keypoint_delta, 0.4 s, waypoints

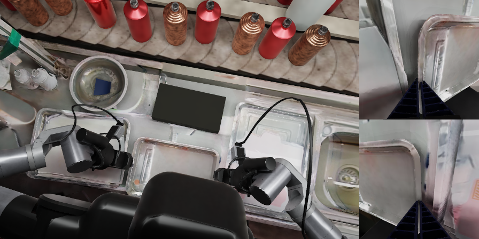R 129 1056 3, -41 91 8, 89 42 -15, 5. L -171 1059 54, 42 91 -7, 89 -42 -15, 6. Camera 1076, 0 98 20, 100 0 0

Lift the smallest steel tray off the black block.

R504488499489495502512506498 L495489501510494497488504501
